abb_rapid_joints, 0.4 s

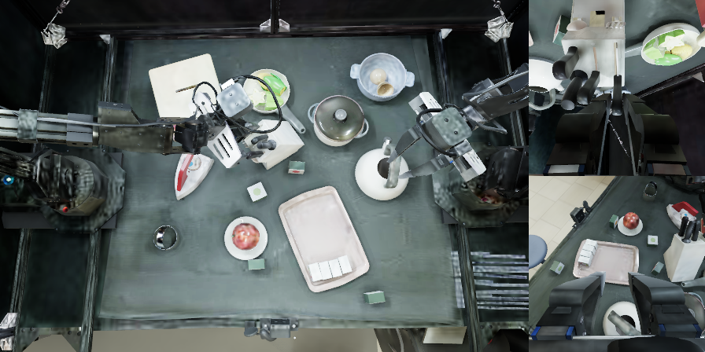R joints -22 -42 36 38 67 -57, -24 -201 284, -35 63 -69, 87 49 0, 25. L joints 4 -10 34 39 31 -55, 96 65 171, 36 -60 -72, 86 51 0, 9. Camera -196 25 925, 24 1 -97, -1 -100 -1
T_ROB_R: MoveAbsJ [-22.1,-42.5,36.4,37.9,66.8,-56.9], vmax, fine, tool0;
T_ROB_R: g_MoveTo 25.4;
T_ROB_L: MoveAbsJ [3.8,-10.3,34.0,39.0,31.0,-54.9], vmax, fine, tool0;
T_ROB_L: g_MoveTo 9.5;

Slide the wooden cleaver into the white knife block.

T_ROB_R: g_MoveTo 25.6;
T_ROB_L: MoveAbsJ [4.3,-9.3,34.4,38.7,31.3,-55.1], vmax, fine, tool0;
T_ROB_L: g_MoveTo 0.0;
